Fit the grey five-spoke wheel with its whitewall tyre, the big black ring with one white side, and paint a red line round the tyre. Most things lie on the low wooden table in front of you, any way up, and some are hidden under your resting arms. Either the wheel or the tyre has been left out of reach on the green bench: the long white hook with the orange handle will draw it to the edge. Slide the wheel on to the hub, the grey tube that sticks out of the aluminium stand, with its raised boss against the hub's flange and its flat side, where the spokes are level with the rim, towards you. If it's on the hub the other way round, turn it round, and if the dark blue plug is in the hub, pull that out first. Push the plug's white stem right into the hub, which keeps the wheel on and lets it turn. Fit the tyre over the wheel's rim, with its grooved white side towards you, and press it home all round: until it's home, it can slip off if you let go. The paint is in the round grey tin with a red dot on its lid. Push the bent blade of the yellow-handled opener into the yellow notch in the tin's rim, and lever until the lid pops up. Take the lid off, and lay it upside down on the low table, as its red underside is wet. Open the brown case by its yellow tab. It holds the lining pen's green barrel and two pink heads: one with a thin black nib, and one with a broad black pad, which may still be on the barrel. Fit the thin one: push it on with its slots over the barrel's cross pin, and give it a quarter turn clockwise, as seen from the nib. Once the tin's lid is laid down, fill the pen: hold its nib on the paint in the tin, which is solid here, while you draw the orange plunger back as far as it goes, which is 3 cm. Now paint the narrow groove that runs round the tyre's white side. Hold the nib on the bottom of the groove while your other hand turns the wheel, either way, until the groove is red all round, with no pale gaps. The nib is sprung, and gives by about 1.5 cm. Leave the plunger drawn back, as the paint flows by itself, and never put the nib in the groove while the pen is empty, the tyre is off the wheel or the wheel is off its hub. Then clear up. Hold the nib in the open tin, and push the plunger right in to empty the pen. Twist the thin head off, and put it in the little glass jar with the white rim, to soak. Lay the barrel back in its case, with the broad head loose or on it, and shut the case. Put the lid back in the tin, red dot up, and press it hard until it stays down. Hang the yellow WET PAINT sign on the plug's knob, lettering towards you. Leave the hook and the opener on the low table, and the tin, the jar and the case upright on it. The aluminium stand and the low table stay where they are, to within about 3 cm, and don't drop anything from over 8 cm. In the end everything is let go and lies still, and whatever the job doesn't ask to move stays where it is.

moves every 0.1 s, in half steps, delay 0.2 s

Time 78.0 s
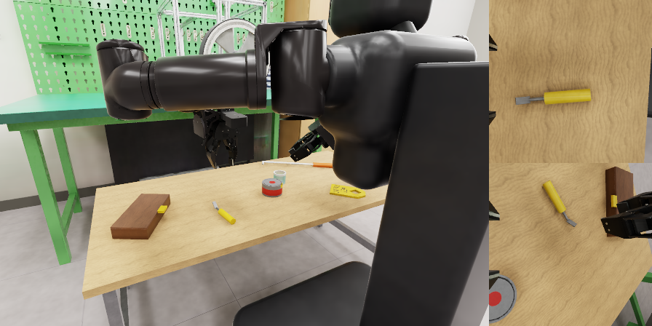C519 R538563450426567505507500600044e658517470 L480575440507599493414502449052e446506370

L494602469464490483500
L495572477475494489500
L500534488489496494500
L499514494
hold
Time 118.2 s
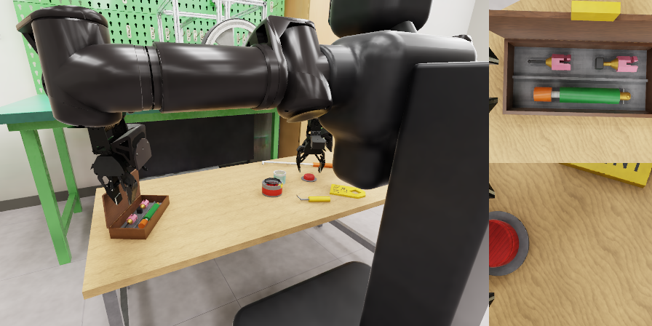C519 R570600508500600501400500506080e644521475 L418580402501599512600499496028e448500332

L500496518506500503500
L497492538511500508500
L493484568519502511500
L490478587524504513500
L489474595526504514500
L492474592524502513500
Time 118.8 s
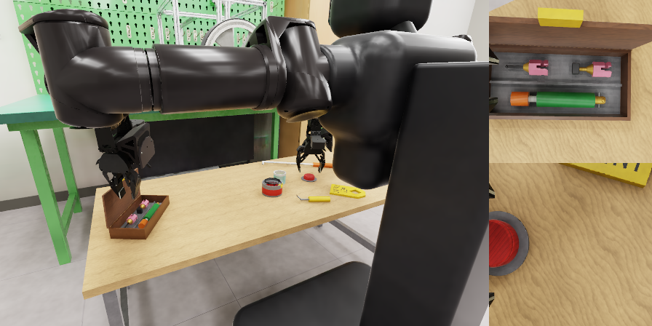C519 R570600508500600501400500506080e644521475 L417578414494597523600507496028e447501334

L482482556515500508500
L473490523506502503500
L465494503
L469496504
L469500504
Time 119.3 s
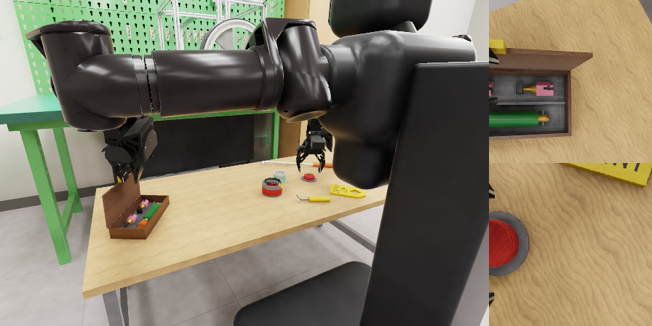C519 R570600508500600501400500506080e644521475 L412574426489593534599513495028e446502338

L469504502
L471506502
L472506500
L474506501
L476504501
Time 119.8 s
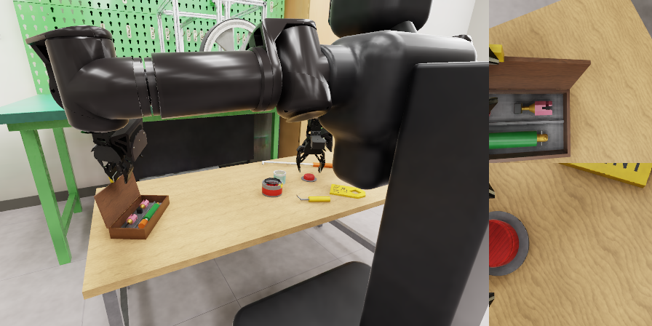C519 R570600508500600501400500506080e644521475 L404574426489593534599513495028e446503339

L502500500
L526494499
L549494494498500498500
L556494489497500496500
L555516469486502484500
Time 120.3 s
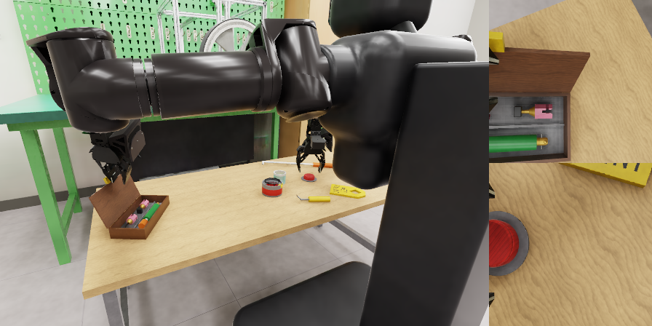C519 R570600508500600501400500506080e644521475 L407574426489594533599512496028e446504340

L547536452477502475500
L544550441471500472500
L544554441470500470500
L535544452477500475500
L525534467484500484500
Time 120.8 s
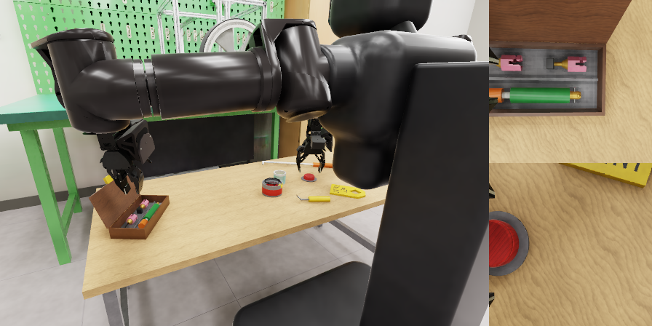C519 R570600508500600501400500506080e644521475 L420582414511598515599490495028e446504341

L511518481491500493500
L505508493
hold
hold
hold
